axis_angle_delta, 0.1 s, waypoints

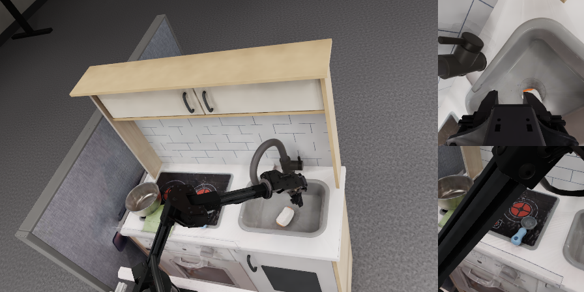R 349 -266 100, 37 26 -89, -64 -62 -45, 35. Camera -185 -508 952, 57 42 -70, 28 -91 -31

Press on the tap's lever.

position: 1.9 -0.8 1.6; rotation: 0.27 -0.36 -0.89 13.5; gripper: 3.4
